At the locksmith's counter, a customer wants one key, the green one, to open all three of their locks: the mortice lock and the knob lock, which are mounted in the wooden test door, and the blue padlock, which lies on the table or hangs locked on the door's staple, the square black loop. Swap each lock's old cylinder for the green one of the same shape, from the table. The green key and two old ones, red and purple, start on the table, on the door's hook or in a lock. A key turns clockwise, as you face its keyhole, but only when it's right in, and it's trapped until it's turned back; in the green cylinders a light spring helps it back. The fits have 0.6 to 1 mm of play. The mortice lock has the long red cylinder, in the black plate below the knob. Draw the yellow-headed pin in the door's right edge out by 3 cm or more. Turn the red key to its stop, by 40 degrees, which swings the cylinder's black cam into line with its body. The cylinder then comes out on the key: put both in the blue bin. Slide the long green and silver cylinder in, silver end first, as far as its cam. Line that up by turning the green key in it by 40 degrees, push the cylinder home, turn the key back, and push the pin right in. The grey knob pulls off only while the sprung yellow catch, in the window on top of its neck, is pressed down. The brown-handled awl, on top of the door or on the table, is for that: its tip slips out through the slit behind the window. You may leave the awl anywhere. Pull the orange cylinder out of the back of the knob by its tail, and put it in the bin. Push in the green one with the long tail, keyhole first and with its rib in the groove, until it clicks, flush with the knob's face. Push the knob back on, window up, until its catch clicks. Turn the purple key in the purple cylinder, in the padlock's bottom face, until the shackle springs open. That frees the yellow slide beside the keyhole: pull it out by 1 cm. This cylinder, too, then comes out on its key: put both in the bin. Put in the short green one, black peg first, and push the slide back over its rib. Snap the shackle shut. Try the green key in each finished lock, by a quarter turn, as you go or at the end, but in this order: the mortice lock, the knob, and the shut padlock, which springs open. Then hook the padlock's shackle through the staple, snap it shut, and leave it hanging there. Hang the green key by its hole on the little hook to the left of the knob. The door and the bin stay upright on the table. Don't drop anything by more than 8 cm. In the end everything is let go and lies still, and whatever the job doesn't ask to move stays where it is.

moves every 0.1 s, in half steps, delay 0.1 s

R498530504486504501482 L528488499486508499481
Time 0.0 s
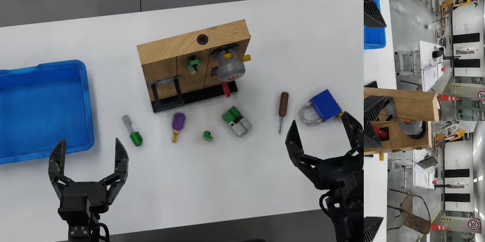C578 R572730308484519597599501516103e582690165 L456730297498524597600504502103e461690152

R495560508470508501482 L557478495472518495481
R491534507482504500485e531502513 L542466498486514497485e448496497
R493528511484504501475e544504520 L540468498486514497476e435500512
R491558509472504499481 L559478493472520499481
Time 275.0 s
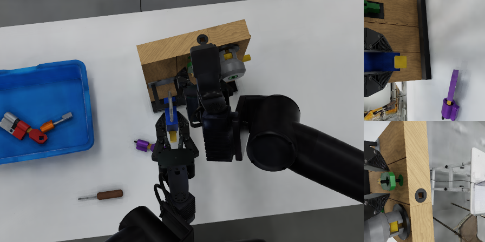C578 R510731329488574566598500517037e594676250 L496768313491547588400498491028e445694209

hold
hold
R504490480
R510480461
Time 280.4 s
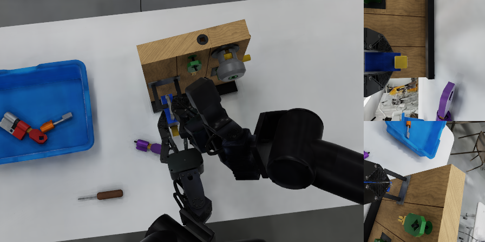C578 R499739313456572554582507557000e604675246 L495770316475529593403499475028e470694214

hold
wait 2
L500498502500500500529
L500498502500500500529
L498500502500500500525
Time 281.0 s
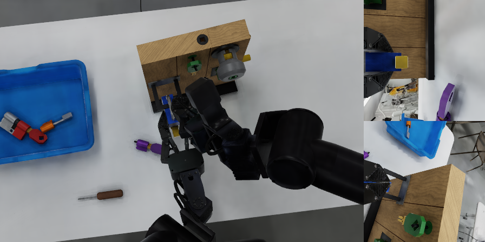C578 R499739313456572554582507557000e604675246 L496769316476529593403499475037e470694214

L496504498500500500510
L498504498
hold
hold
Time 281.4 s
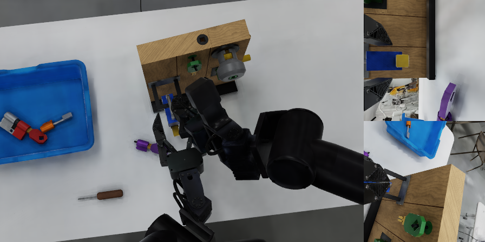C578 R499739313456572554582507557000e604674246 L495769316475528593403499475055e470694214

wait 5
R522484484500500500526 L506492478
R543470470500500500526 L510486457
R544474476500500500522 L510490459
R546476476500500500533 L508492459
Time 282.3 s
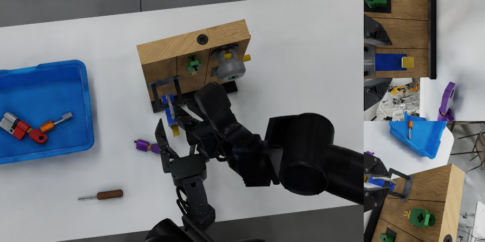C578 R504736310456572554582508557021e610673244 L497767311475528593403499474055e465695212

R555472473500500500527 L508486455
R548478480500502500519 L507492463498500498500
R553484489500502500507 L499498472493498493500
R563486490 L494498473489496487500
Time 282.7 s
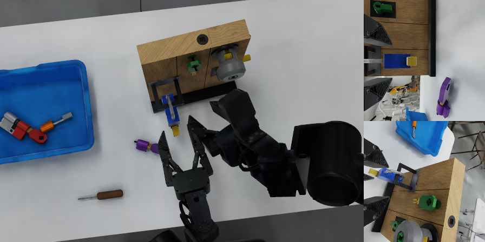C578 R513731305456572554582508557049e619668239 L499766304475530592403500474055e459696209

R563488496 L492498477491498487500
R560490497 L488500483489496487500
R568490498 L483504484486494483500
R568492500 L485500489488494483500
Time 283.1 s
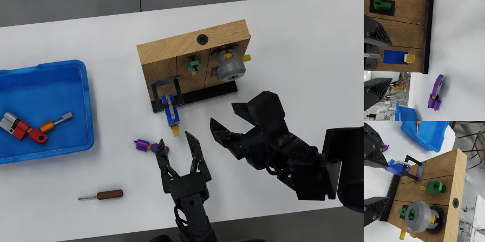C578 R526729304455572553582508557050e629662234 L497766299477540589404508471055e451696207

R566492500e539468465 L483502490488494483496
R570492498e540462461 L483502490486494481500
R568494498 L485502491486496483500
R538496499 L483502490484494478500
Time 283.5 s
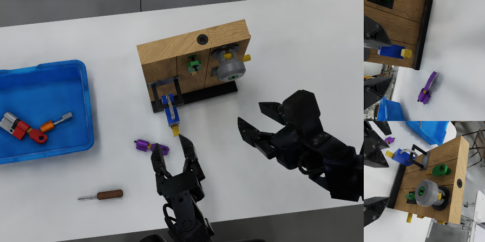C578 R539727304455572553582508557050e637654228 L495767297479552583407517466052e444694205

R510498501 L479504488480492474500
L475504490478490474495
L475504492478490474495
L476502496478488474495
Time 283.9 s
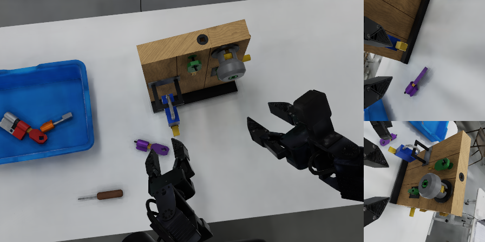C578 R542727304456572554582508557050e639652227 L491769294486568572414528457049e436692204

L474504498478488476500
L478504504480488478500
L477506508480486480500
L479506514480484482500
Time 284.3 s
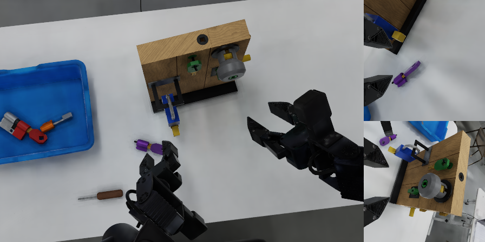C578 R542727304456572554582508557050e639652227 L487772292494581558424534444046e430690204

L478504518477484484500
L476506520475482486500
L478506522477480488500
L480508520477480488500
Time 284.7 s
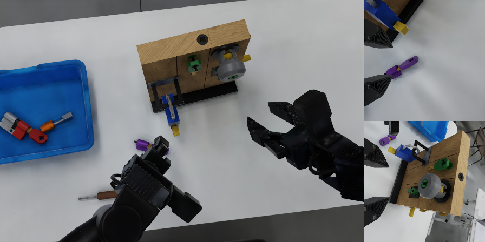C578 R542727304456572554582508557050e639652227 L484775294498591541436530429046e429688208

L480510520475480488500
L476508522475478490500
L478506522475478492500
L488502517484488495500
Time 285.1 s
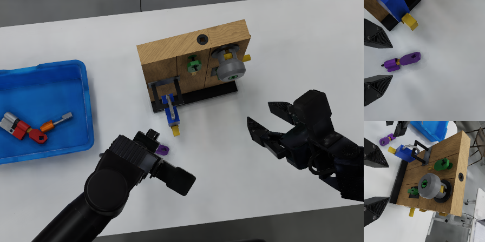C578 R542727304456572554582508557050e639652227 L480778295502598522450520416046e433688214

L490500517488488497500
L489506509482486496500
L489504513484486495500
L488502517486488495500
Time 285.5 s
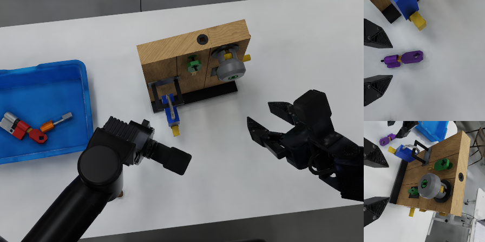C578 R542727304456572554582508557050e639652227 L478780297504599510459511409046e436687219

L487504513484488495500
L487502513484488495500
L489500513488490497500
L495498512496494500500
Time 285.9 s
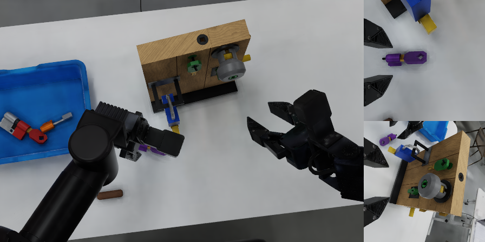C578 R542727304456572554582508557050e639652227 L476781298507600499467502406046e440685224

L499496506
L500496502
hold
hold
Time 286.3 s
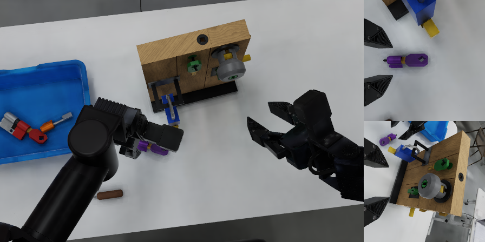C578 R542727304456572554582508557050e639652227 L476781299508600498468501405046e441685226

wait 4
L500524498
L502550498498502500500
L504552496
L506540503
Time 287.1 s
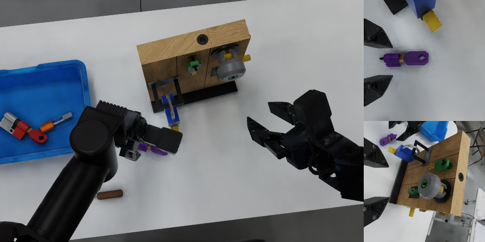C578 R542727304456572554582508557050e639652227 L475787298507600498468500405046e444684227

L504530502
L504524502
L504512504
L504502504
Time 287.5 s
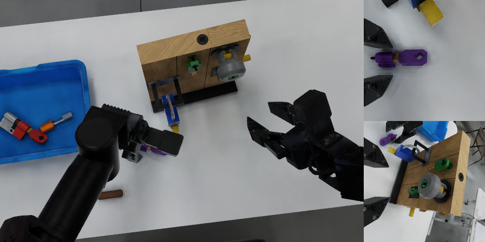C578 R542727304456572554582508557050e639652227 L476794298507600497468500405046e448684230

L502498504500500500460
L502498502500500500460
L502498502500500500464
L502500500500500500474
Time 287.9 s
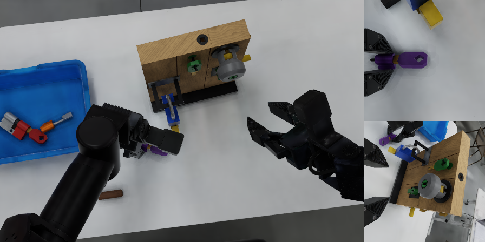C578 R542727304456572554582508557050e639652227 L476794299507600497468500405026e449683231

L502500500500500500474
L500500500500500500474
L500476500
L500450500
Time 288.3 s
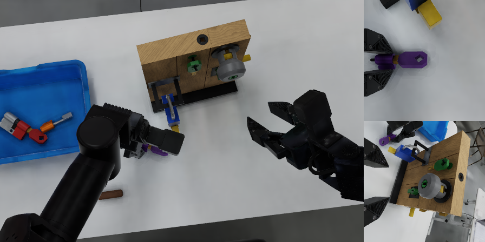C578 R542727304456572554582508557050e639652227 L476793299507600497468499405027e448684230

L477438510508498503490
L454436518514494505490e430496470
L440450519516490505490e434492472
L434462522515492507490
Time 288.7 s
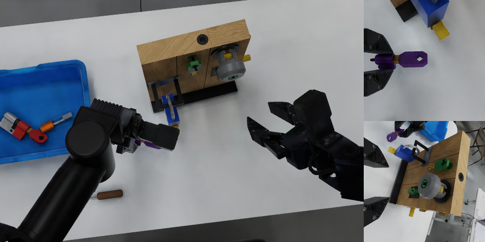C578 R542727304456572554582508557050e639652227 L471780302505600503471505404027e438684225

L436468520515492507490
L438466522516492505490
L438468522516492505490
L436468524516490505490
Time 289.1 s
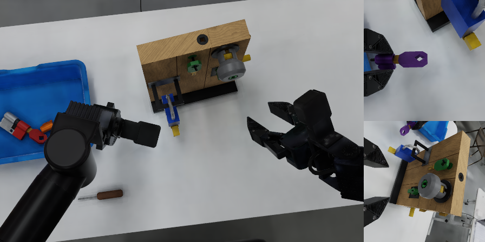C578 R542727304456572554582508557050e639652227 L459773306500599514476514404026e429683221

L436472524516490505490
L434474524517490508490
L436478522515490507490
L436484522516492505490
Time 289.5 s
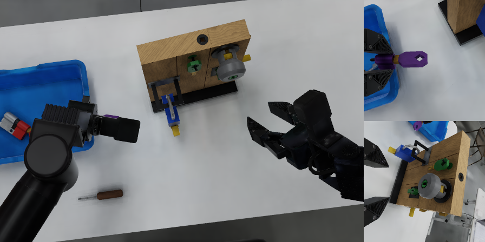C578 R542727304456572554582508557050e639652227 L446767312494596526482524405026e423681217

L431488526518490506490
L430492524516490505490
L434498524516490505490
L428502524516490505490
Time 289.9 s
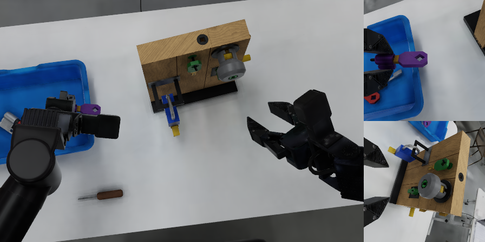C578 R542727304456572554582508557050e639652227 L433765317489592537487535407026e420680214

L428504522514490505490
L428510522513490507490
L430516524515490507490
L446516519512492505490
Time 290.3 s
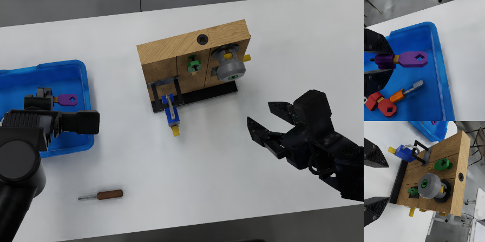C578 R542727304456572554582508557050e639652227 L419766323482587546492545411026e419680214

L461532514508494503490
L467546515508496503490
L479532508
L494532503
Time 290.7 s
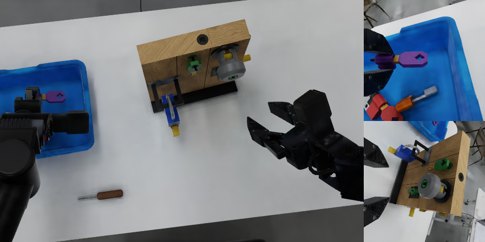C578 R542727304456572554582508557050e639652227 L410773325478584550494550414026e422681216

L501536506
L502540500
L502530502
L500516504
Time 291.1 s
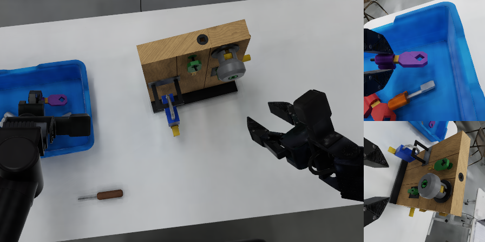C578 R542727304456572554582508557050e639652227 L410781325478583550494551414026e426682219

L502514504
L502514504
L502514502
L500512504
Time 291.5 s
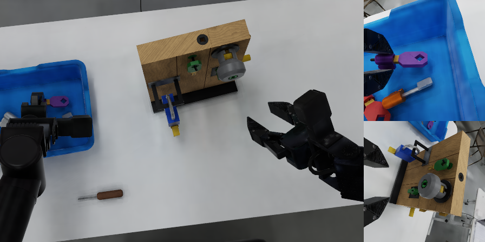C578 R542727304456572554582508557050e639652227 L410784325478583550494550414026e429682222

L500512504
L502512504
L502508504
hold
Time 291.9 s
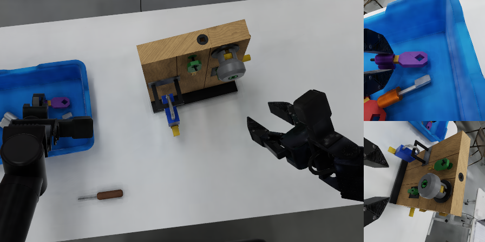C578 R542727304456572554582508557050e639652227 L410787326478583550494550414026e432682224

L500498504
hold
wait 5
L500500500502500500518
L500500500502500500518
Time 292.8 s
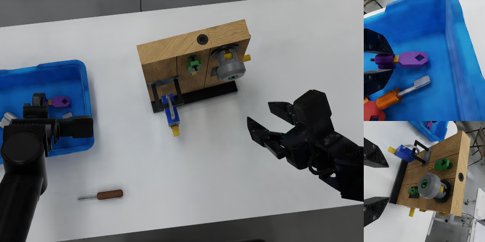C578 R542727304456572554582508557050e639652227 L410787326478583551494551414027e432682225

L500502498500500500515
L498500498500500500506
hold
hold
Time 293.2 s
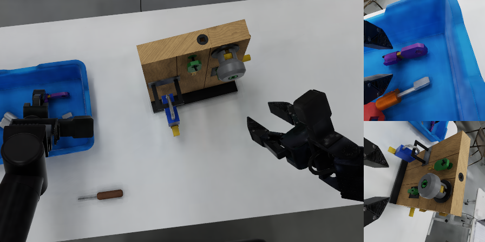C578 R542727304456572554582508557050e639652227 L410787326478583551494551414042e432682224

hold
hold
L505476490
L508450483
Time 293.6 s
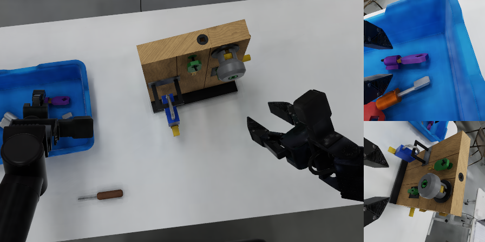C578 R542727304456572554582508557050e639652227 L410786326478583551494551414042e431682223

L508438477
L507436472
L508426475
L508418475
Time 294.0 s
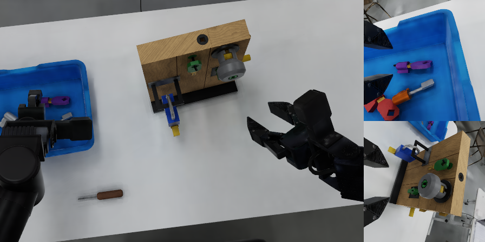C578 R542727304456572554582508557050e639652227 L412773322478583551494551414042e421681212

L508412477
L508410475
L510408475
L510410477
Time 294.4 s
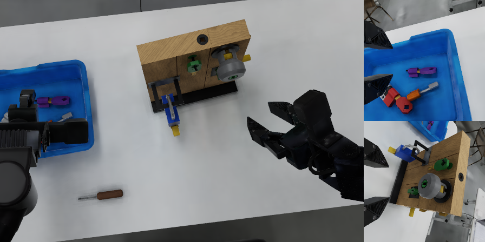C578 R542727304456572554582508557050e639652227 L414755317478583551495551414042e412678204

L505448486
L500484496
hold
hold
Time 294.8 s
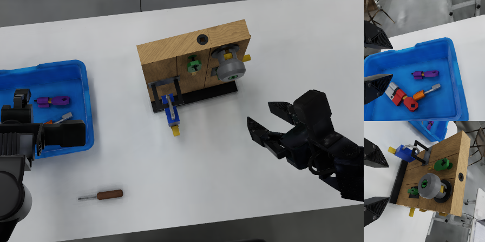C578 R542727304456572554582508557050e639652227 L415746315478583551494551414043e408675201

hold
hold
hold
hold
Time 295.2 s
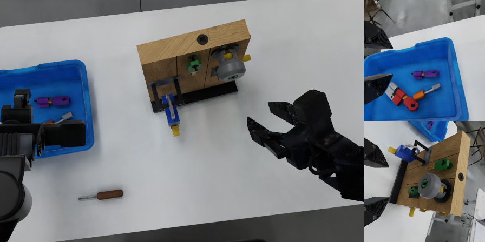C578 R542727304456572554582508557050e639652227 L415746314478583551494551414043e408674201

hold
hold
hold
hold
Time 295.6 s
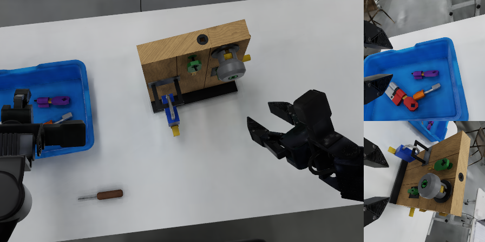C578 R542727304456572554582508557050e639652227 L415746314478583551494551414042e408674201

hold
hold
hold
hold
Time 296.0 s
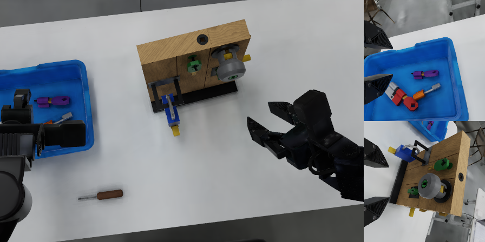C578 R542727304456572554582508557050e639652227 L415746314478583551494551414042e408674201

done
